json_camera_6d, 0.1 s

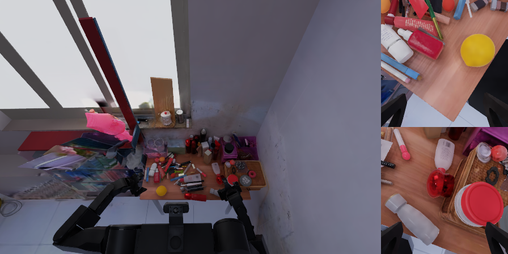R 237 390 1092, -5 -6 100, 90 -44 2, 91. L -323 388 1130, 49 27 83, 57 62 -53, 85. Camera 1241, -2 -64 -77
{"right": {"position": [0.237, 0.390, 1.092], "rotation": [-0.435, -0.897, -0.079, 0.899, -0.437, 0.017], "gripper": 0.091}, "left": {"position": [-0.323, 0.388, 1.130], "rotation": [0.660, -0.737, -0.148, 0.574, 0.621, -0.534], "gripper": 0.085}}

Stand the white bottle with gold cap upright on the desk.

{"right": {"position": [0.226, 0.408, 1.096], "rotation": [-0.615, -0.785, -0.071, 0.777, -0.619, 0.113], "gripper": 0.091}, "left": {"position": [-0.323, 0.388, 1.130], "rotation": [0.661, -0.735, -0.149, 0.572, 0.622, -0.534], "gripper": 0.086}}
